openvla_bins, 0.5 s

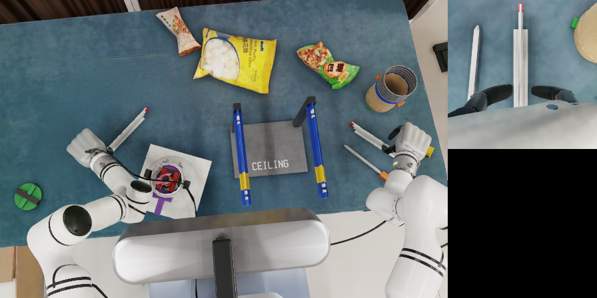R 475 -20 1114, -27 2 96, 59 -79 18, 23, tips 2 100 118, -13 122 146, -18 69 92, -34 75 80, -50 77 69. L -345 -8 1111, 22 -4 97, -76 -64 14, 21, tips -2 99 116, 17 120 145, 21 69 88, 37 74 78, 53 78 69. Camera 1119, 0 -23 -97

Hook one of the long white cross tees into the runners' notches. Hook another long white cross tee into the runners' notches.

122 129 148 128 128 128 17 129 130 123 128 123 127 128 128 128 128 128 128 128 128 128 133 128 148 128 128 128 16 127 129 125 128 123 127 128 128 128 128 128 128 128 128 128
